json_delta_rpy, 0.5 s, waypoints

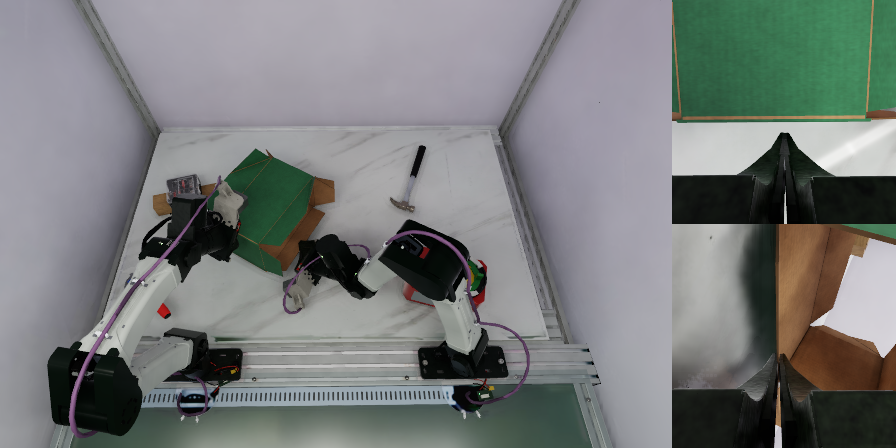R 305 78 28, 46 75 -47, 24 41 88, 3. L 260 227 133, 60 -36 -71, -51 -86 0, 0. Camera -184 -6 960, 51 -1 -86, -1 -100 0

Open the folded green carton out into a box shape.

{"right": {"position": {"x": -7.0, "y": -0.9, "z": -8.7}, "rotation": {"roll": -1.5, "pitch": 1.4, "yaw": 0.5}, "grip": 0.00}, "left": {"position": {"x": -0.9, "y": 2.1, "z": -1.0}, "rotation": {"roll": 0.3, "pitch": 0.4, "yaw": -0.1}}}
